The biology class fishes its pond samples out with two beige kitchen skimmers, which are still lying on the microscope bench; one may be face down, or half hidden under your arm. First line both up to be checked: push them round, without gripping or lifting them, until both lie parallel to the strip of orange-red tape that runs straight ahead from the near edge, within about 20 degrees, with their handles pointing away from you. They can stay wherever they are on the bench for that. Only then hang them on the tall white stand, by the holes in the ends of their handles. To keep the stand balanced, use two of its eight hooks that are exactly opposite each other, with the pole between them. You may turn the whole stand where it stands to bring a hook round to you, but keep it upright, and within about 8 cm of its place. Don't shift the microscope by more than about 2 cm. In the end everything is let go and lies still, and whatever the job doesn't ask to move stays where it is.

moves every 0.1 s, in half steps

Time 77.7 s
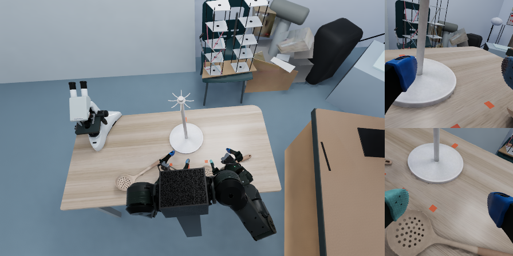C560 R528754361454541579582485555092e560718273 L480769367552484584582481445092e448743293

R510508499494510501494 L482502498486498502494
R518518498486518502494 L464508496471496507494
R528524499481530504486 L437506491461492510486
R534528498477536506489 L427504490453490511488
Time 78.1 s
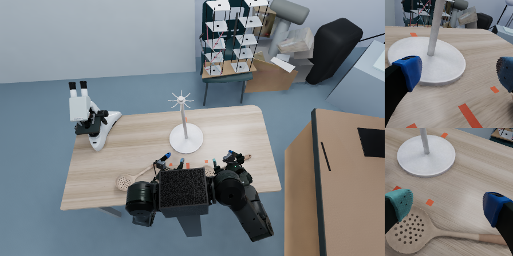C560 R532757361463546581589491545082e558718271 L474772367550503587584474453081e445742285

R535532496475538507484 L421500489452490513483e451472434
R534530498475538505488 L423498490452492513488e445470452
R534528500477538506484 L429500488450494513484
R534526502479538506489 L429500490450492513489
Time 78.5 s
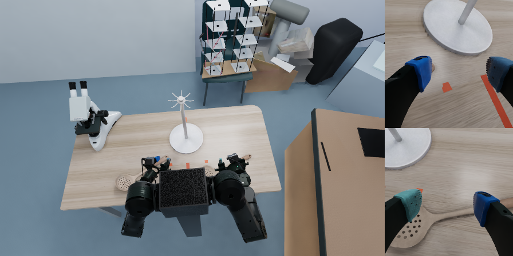C560 R540764360486561578599503515059e552722271 L456775365540545580590466474058e435736274

R536528500477538506484 L427500490452492513484
R536528500475538507488 L424500492452492513488
R536530500475538507484 L426502492450492513483
R536530500477538506489 L426500494450492513488
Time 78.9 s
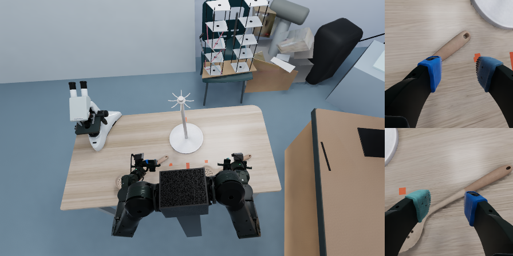C560 R548770360503574567599508486038e549726274 L440778361529576558595468494036e427733275

R536530500477540506484 L426496498452494513484
R536530500475540507488 L424498496450494515489
R536530500475538507484 L422502496450492515484
R536530500477538506489 L424502496450492513488
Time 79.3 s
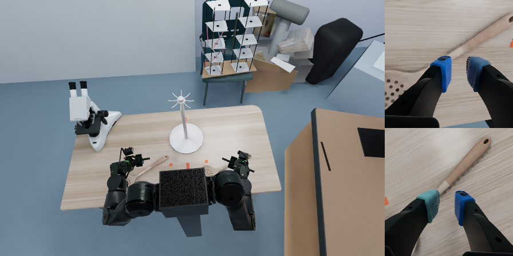C560 R556776360516585550590509457018e546731280 L423778360518595527597479510016e418730285

R534532500477538506488 L430510493450492513488
R532534499477536506492 L434514495454492513493
R526544501481530504491 L452534495461492510492e483480563
R520552498484524502495 L466550496467494509500e494486560
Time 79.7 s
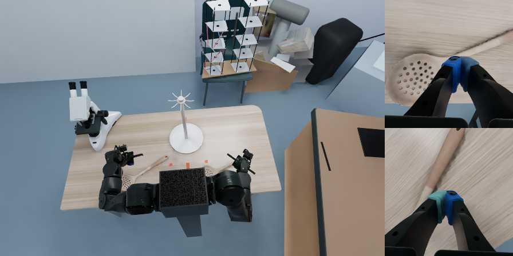C560 R562784359522592533576505436000e545735288 L412783358510599497597491521000e414727299

R508558497486518502500 L481562494475496505500
R504556498490514503500e469516531 L496564498482498502500
R498548498492508501500e469512525 L507554495486500500500
R498536498494506501500 L506540499490500501500
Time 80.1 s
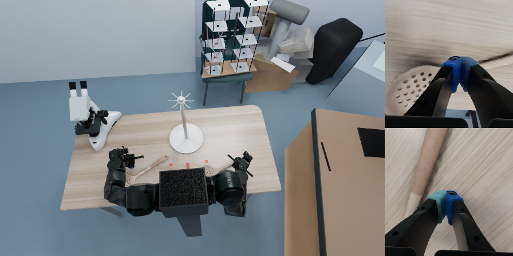C560 R562795359523594525570502428000e540737294 L410795358507599485597496525000e417728307

R502518498 L502520498
R502506498 L504506498
hold
hold
R500506500 L502506500
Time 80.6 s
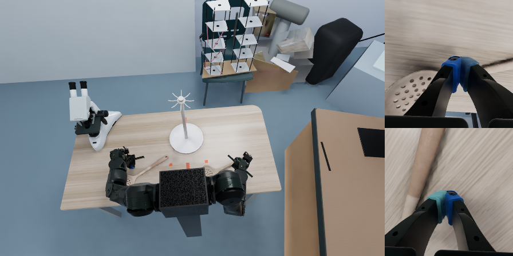C560 R563796359523594524569501428000e540737295 L410796358507598484597497525000e418728309

R500512500 L502512500
R498512500 L502512498
R498512500 L502512498
R500514500 L502512500
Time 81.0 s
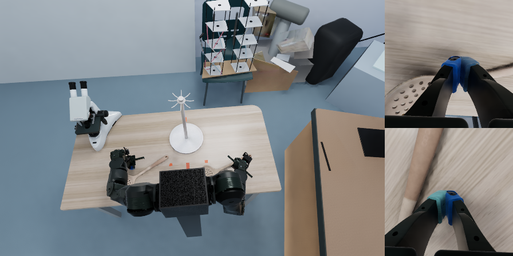C560 R563798359524594524569501428000e539738295 L410799358507598484597497524000e419728310

R498512500 L504510500
R498512498 L502512500
R498512500 L502514500
R498510500 L504510500
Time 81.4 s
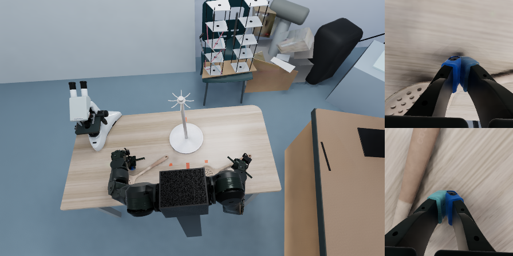C560 R563801359524594523570500428000e539738296 L410801358507598484597497524000e420729311

R498510500 L502510500
R500514500 L502512500
R498512500 L502512498
R500500500500500500500 L500500500
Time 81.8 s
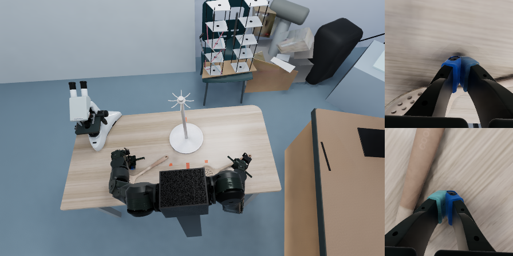C560 R563802360525594525570501428000e539738298 L410802359507599485597497524000e421729312

R500500500 L500500500
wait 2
R499500510 L502502484498498500500
R498496522500496498500 L503502472498496502500
R489496543502486496500 L507502454498492502500
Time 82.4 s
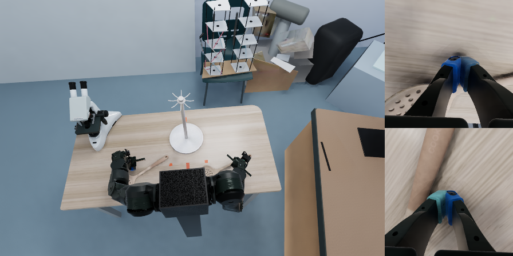C560 R562802363524594526571501429000e538738300 L410802356506599485597498526000e420729308

R482498558502478496500 L507500438498490502500
R471498567504470496500 L510502429498490500500
R462498570506466497500 L514502425498488498500
R453498565506464497500 L515500435498490498500
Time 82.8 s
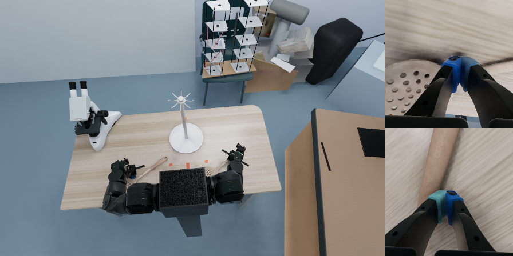C560 R557801376521592534584501445000e539737308 L412802344508599486594497535000e417729295

R449498559504462496500 L514500447498494500500
R448500551504462496500 L512490485
R443500548504462498500 L510480515
R438500538502462500500 L504436521
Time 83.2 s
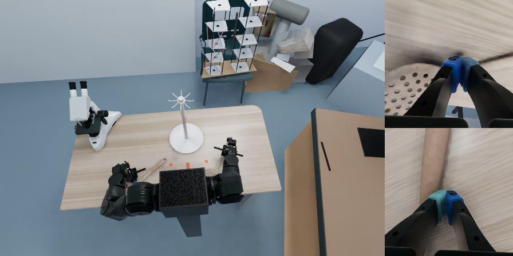C560 R546801386513590541595500470000e538736315 L415799340509598484593498537000e415728290

R426500532502462502500 L500398514
R425502524502462500500 L523418512516514504500e460452476
R422502518502462500500 L555454510524528503500e475464473
R431502509500468502500 L583486497526540503500
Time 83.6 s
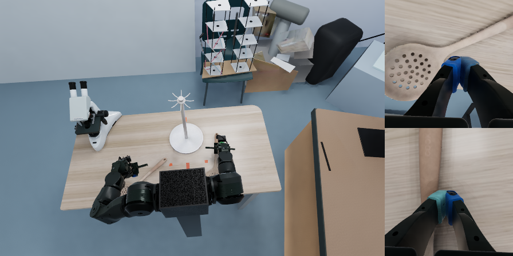C560 R535801391504589545600499492000e536736319 L419785344506600493596496529000e410721287

R439502502500474502500 L590498504532542503500
R472492499498482502500 L596502504534544502500
R492482499498488504500e520496498 L600502505534544502500
R503446506502494502514e529498491 L586514501528538501500
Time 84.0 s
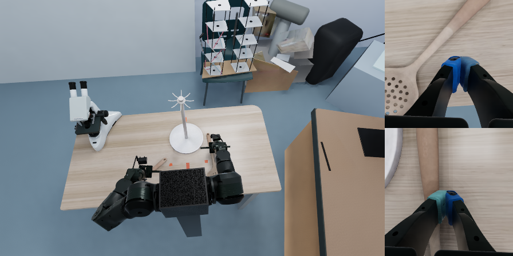C560 R526799392495589544600503505000e536735320 L436785346502598517600498498000e412723282

R507420509502496496508 L574524500524532501500
R488430523506496499525 L544550499516522502500
R476456532506496501520 L521570496508514499500
R477472528502496500529 L505560494
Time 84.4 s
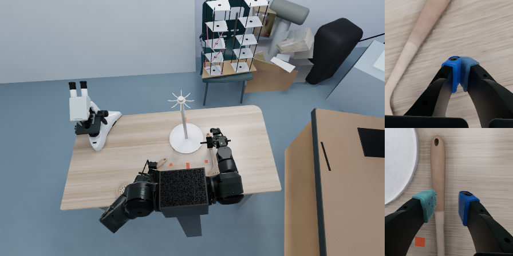C560 R525786396495589546600501509033e538735321 L446796346506595529598500480000e417728281

R477474528504496498519 L498538500502502500500
R480484518502496498518 L500518502
R487488513500498500510 L500506500
R495494508500498500505
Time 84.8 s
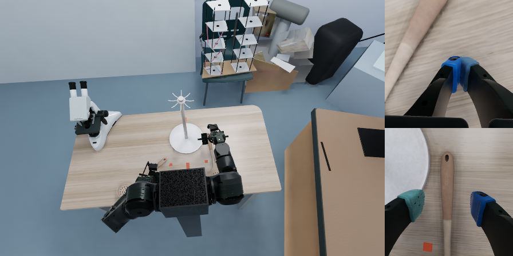C560 R522783400494588547599502511055e537734324 L446799345506595530598501479000e418729281

R498498502
hold
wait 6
L495504510500498500500
L490508521
